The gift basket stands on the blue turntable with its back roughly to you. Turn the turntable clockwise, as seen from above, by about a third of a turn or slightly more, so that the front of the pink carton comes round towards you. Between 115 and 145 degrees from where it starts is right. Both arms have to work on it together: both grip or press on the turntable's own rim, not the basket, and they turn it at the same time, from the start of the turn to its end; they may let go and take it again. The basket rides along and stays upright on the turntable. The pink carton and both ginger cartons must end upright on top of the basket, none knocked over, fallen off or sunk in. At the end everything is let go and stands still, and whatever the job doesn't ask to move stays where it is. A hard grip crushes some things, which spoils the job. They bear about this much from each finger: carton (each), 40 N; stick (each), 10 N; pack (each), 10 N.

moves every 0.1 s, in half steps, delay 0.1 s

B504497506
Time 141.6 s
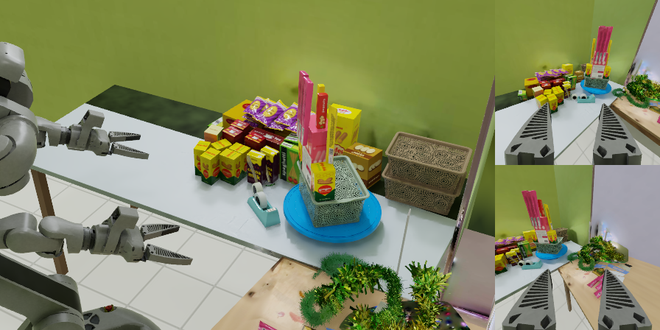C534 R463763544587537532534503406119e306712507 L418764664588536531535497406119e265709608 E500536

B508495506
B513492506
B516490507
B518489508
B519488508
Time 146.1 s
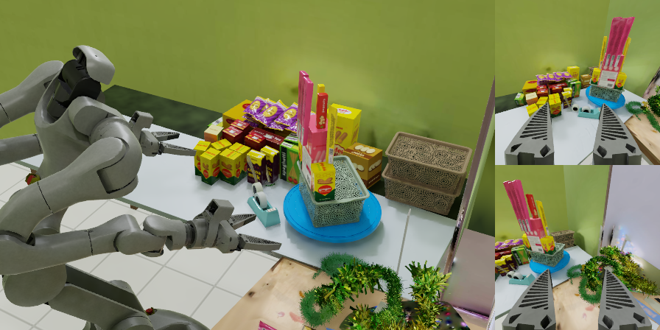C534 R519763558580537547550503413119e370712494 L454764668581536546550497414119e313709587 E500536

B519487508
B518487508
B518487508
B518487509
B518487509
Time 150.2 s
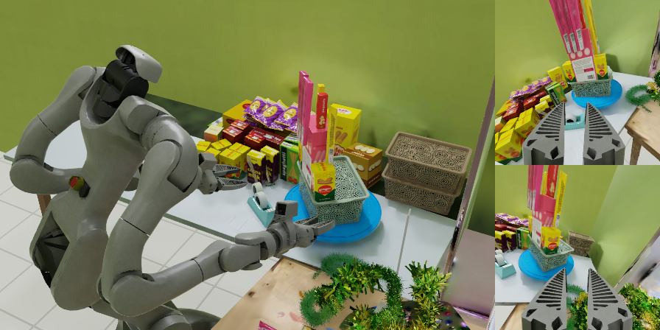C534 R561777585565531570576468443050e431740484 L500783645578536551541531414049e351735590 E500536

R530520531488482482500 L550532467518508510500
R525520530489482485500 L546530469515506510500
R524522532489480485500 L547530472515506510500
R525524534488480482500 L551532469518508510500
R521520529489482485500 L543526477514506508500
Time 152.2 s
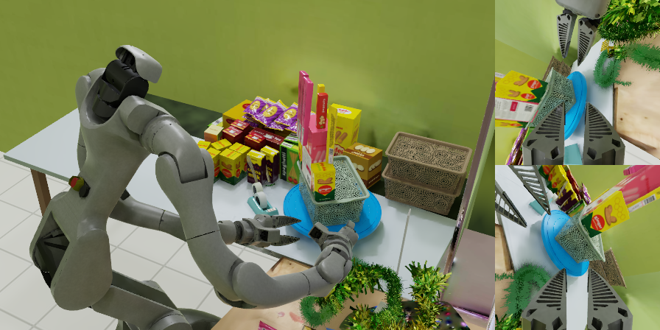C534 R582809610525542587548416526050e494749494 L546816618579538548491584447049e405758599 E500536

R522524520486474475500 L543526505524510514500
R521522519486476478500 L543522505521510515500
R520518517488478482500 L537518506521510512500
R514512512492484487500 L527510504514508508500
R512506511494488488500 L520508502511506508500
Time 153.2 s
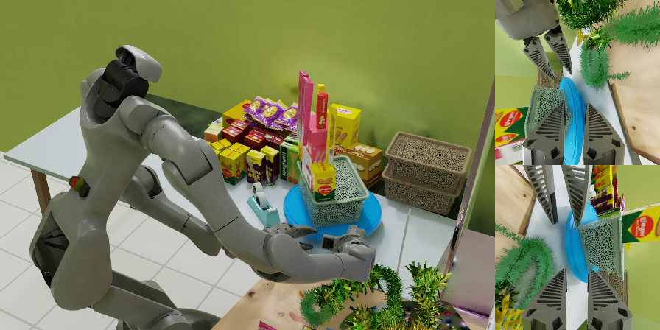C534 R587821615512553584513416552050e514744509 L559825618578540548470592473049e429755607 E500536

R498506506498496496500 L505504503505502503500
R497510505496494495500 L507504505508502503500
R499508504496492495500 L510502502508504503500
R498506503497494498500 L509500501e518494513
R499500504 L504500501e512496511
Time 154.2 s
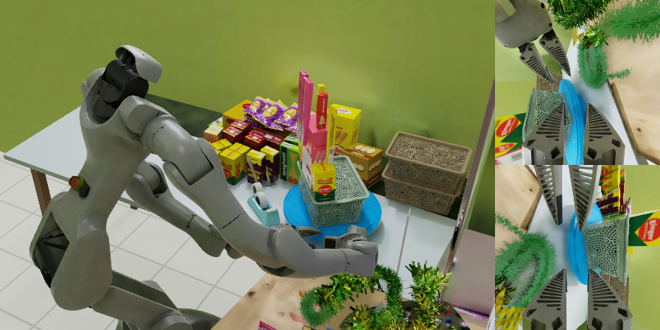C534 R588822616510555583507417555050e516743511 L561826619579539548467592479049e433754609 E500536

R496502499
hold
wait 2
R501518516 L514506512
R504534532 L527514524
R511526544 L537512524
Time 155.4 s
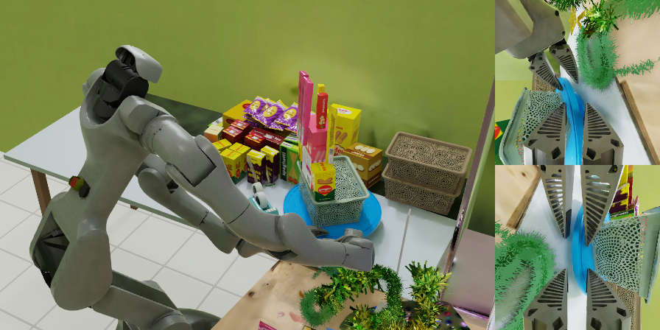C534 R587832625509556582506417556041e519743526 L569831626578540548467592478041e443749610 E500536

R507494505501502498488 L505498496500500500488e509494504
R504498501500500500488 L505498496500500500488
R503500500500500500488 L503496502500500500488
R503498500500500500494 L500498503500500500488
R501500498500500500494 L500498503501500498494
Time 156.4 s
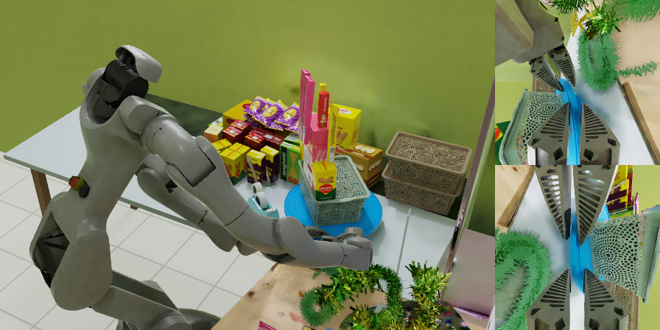C534 R588831626512556582507417555031e516744523 L569830625579540546466592479026e441750614 E500536

R475506494502514501500 L475504507503516500500
R473506493500518500500 L475504507502518501500e447520565
R469506493500520500500 L472504509500520500500e443516575
R467506492499522502500 L470504511500522500500
R463506494500522503500 L468506514500522500500
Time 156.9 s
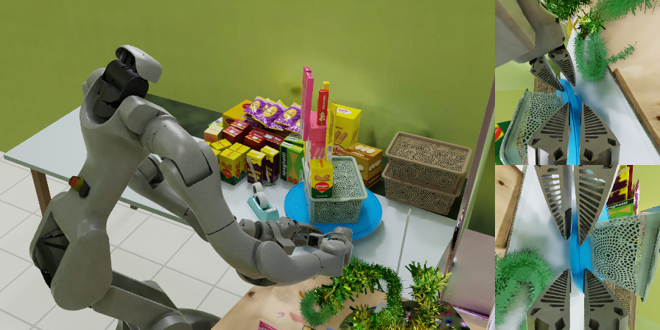C534 R583830625524555580514417554030e502751511 L564829628585540535464592484026e428755628 E500536

R462508495500522503500 L465506515500524500500
R462508498500522503500 L467506516502524501500
R462506498500522500500 L469506517502522501500
R464506499500522500500 L471506517499522502500
R464506502500524503500 L472506519499522502500
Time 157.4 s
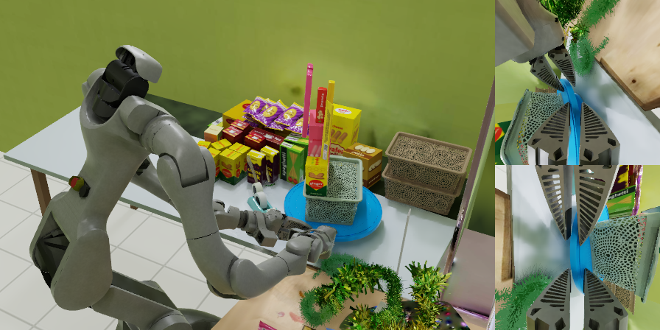C534 R575831625538555574524417550030e485756505 L556830631590539517461592492026e415753646 E500536

R465504505500524503500 L472506522500522500500
R464504506500522503500 L472504522500522500500
R465504508502522501500 L474504523499522502500
R467504509502522501500 L477504523499522502500
R479502505500514503500 L486502517500514500500
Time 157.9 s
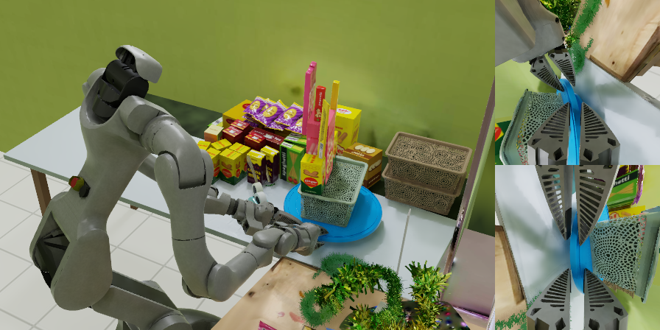C534 R567831627552555565533417544030e470759508 L550830636592540499460592499026e408746660 E500536

R482502505500512503500 L488502514500512500500
R483502507500512500500 L488502514498512499500
R483502507502512501500 L490502515500510500500
R487502505502510501500 L492502511499508502500
R487502505500508500500 L493502510497508500500
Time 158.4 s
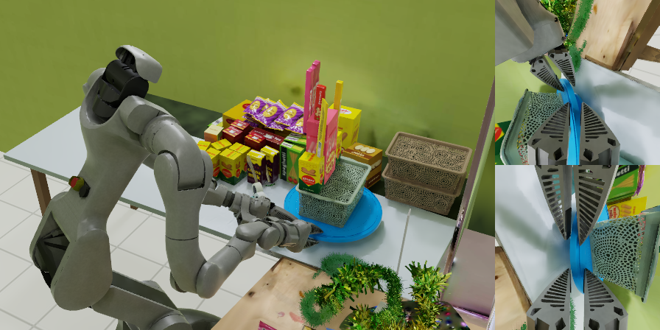C534 R563831628558555559538417540029e462759513 L548830639591540490461592504025e407741666 E500536

R487502505499508502500 L493502510498508499500
R487504505500508503500 L493502510500506500500
R487504505502506501500 L491504509499506502500
R489504505500504500500 L493504507
R493504503 L495504504
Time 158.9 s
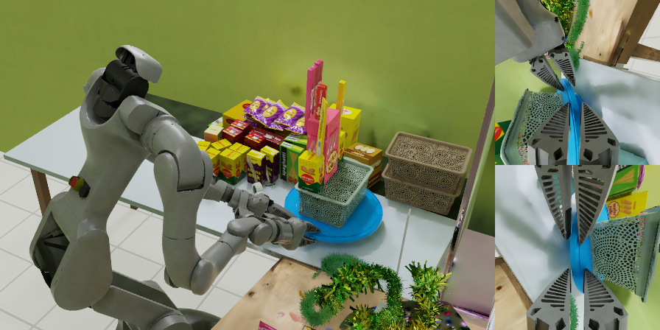C534 R561831629562555556541417537029e458759516 L546830641590540484461592506025e407738669 E500536

R494502501 L496502502
R494502501 L497502500
R497502500
R497502500
hold
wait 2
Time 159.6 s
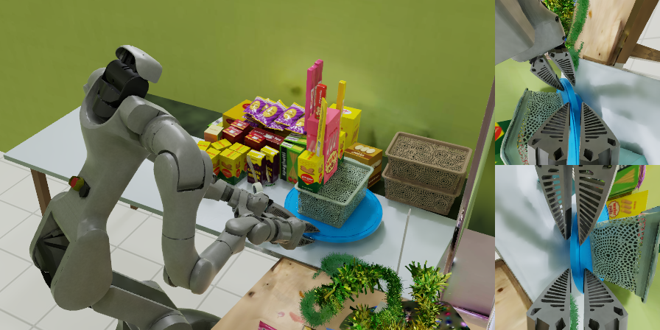C534 R561831630562555555541417537029e457759517 L546830642590540484461592506025e407738669 E500536

hold
R497502500500500500521 L500502500500502500525
R497502500500500500521 L500502500500502500525
R503500500500500500513 L501498498501500498514
hold
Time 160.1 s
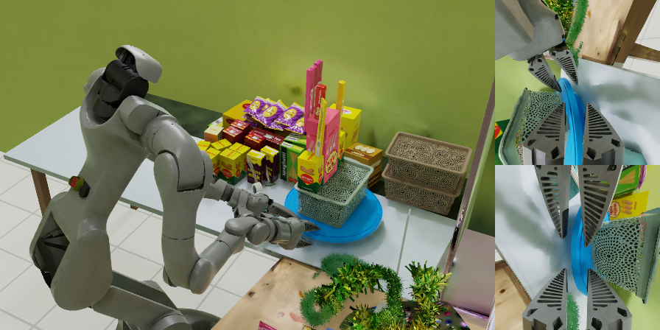C534 R560831630562556555541417537048e457759517 L546830642590540484460592506047e407738669 E500536

hold
hold
hold
R496484488500496500500 L486492500500496500500
R489468473500490500500 L470484501500492500500
R503464458500478500500 L471486485500478500500
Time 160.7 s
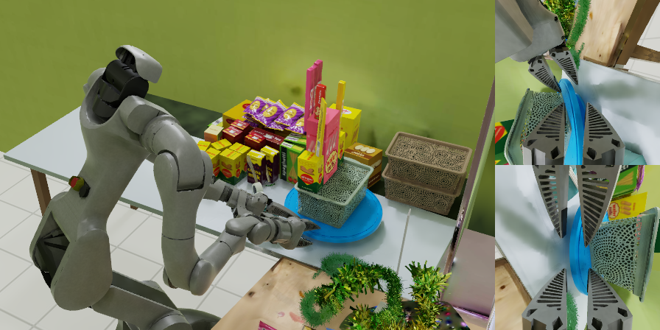C534 R560829628561556557541417538049e459759514 L544829641591539485461592505048e405739668 E500536

R517464451500468500500 L482490466499466502500
R515476464498476499500 L491494464499478502500
R523488474498474499500 L506496463499476502500
R540490474500466500500 L523496457500466500500
R563488476500462497500 L537496440497462498500
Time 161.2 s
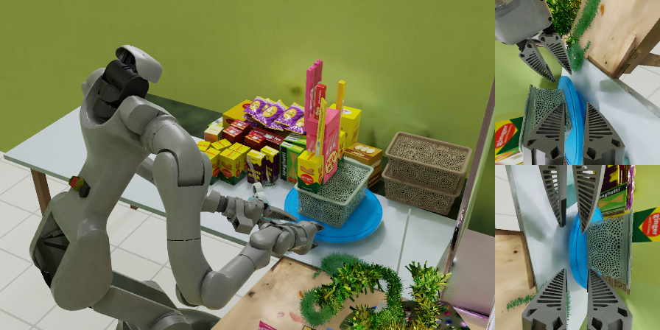C534 R564823619545556569532417546049e471756498 L543826635591540507460592497048e402746658 E500536

R567494484498462496500 L543500445497462500500
R573492490498464496500 L548498453497464500500
R568488497500470497500 L545496460498470499500
R553486501502476497500 L537496468498476499500
R543488505502482497500 L533496477498482499500
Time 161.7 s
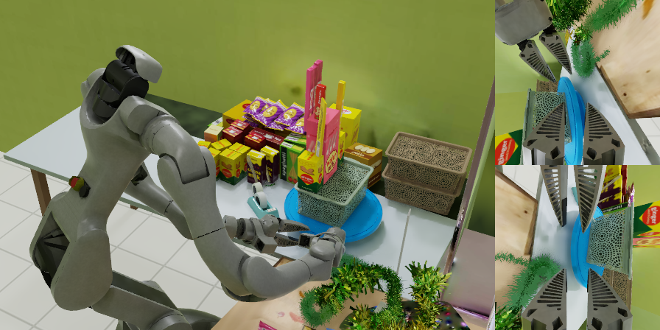C534 R578824616523556579516417554049e498750497 L553827624585540534463592485048e417757631 E500536

R535496510501486498500 L531496487498486499500
R529494511501488498500 L525498496498486499500
R524492512501492498500 L519502497499488502500
R519494511501494498500 L516502494499492502500
R512496511500494500500 L513502499498492499500
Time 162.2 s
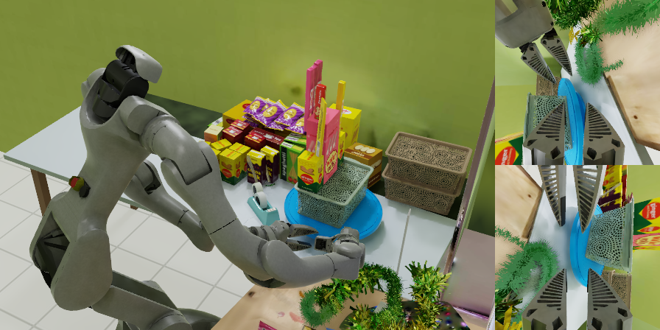C534 R584824616514556581510417555049e510746505 L559826621581539543465592481048e428756618 E500536

R510496510502494501500 L510504500497494500500
R510494510503494500500 L510504497499494502500
R511496508501494498500 L509504501499494502500
R510496510501494498500 L508502499499494502500
R506494509 L505502503
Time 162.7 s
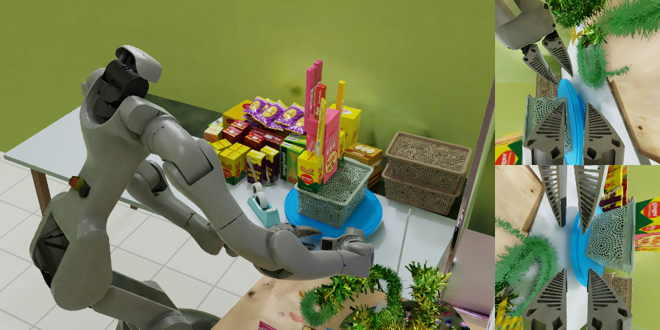C534 R587825617510556582507417556049e515744511 L562827620579539547466592480048e433754613 E500536

R503492507 L502502504
R498496506 L499504504
R499498504 L498504503
R499498504 L498504506
R497498505 L498504506
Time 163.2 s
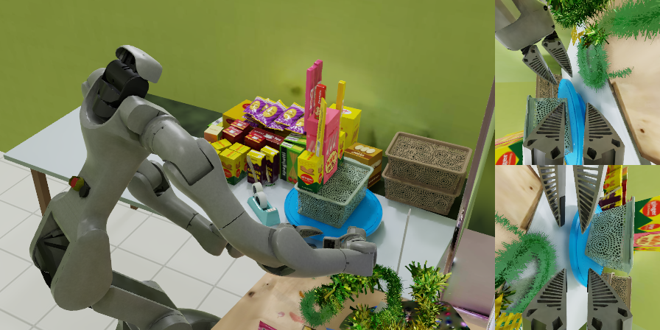C534 R588824617510556582507417555049e516744513 L562826620579539547466592479048e435753612 E500536

R498498503 L499502504
hold
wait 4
R503516519 L518510510
R508534537 L538520519
R513530541502500501494 L547514513500502497494
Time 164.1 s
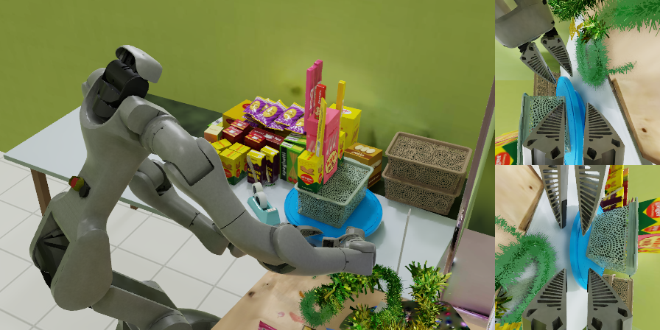C534 R587827620509556582506417556049e517744516 L563829623578540548466591479048e437752612 E500536

R517520539502502501494 L543508508500502497494
R513508524500502500488 L526502501498502499488
R508500510500502500488 L515494493500502497488
R507500497500502500488 L506496492500502497488e508494499
R506500499500500500488 L504500491500502500488
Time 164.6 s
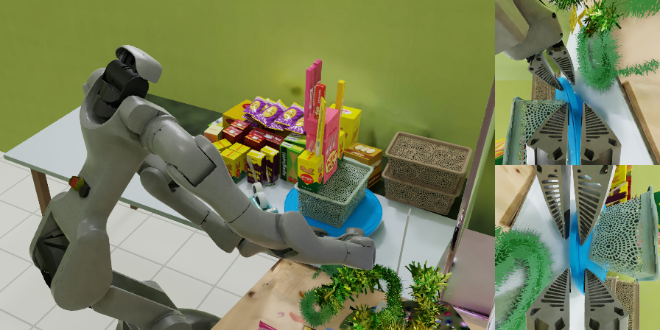C534 R588831626509556582507417556031e519742527 L569831626578540548467592478029e445748611 E500536

R506498499501500498488 L504500498500500500488
R504496501501502498494 L501500498500500500488
R503498500500502500494 L500502497500500500494
R501500498500500500494 L500504497499500502494
R500500497500502500504 L497504498499502502494
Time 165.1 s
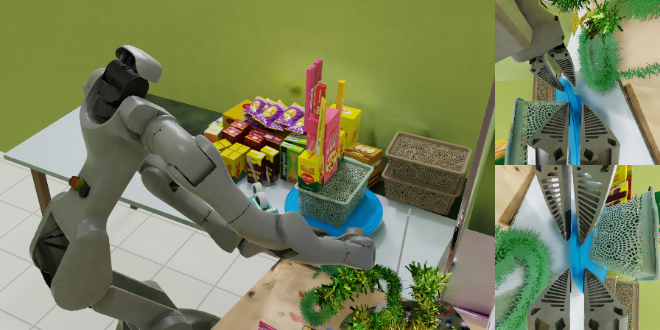C534 R589831626509556583506417555029e519743526 L570830625578539548467592479026e446748612 E500536

R494500498500504500500 L493502500500504500504
R487502498500508500500 L483504503500508500500
R482502495500512500500 L481504503500512500500
R476502496500516500500 L474504506502516501500
R473504493500518500500 L473506508502518501500
